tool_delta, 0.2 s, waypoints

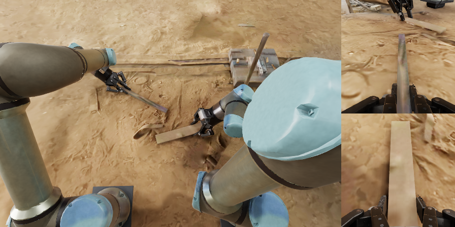R 127 796 264, -48 87 -13, -28 0 96, 51. L -230 794 478, 74 56 -38, -46 0 -89, 22. Camera 809, 1 92 40, 100 -1 0

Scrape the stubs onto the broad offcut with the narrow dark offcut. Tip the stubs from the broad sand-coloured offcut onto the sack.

R500499500500500500459 L499500501500500500479
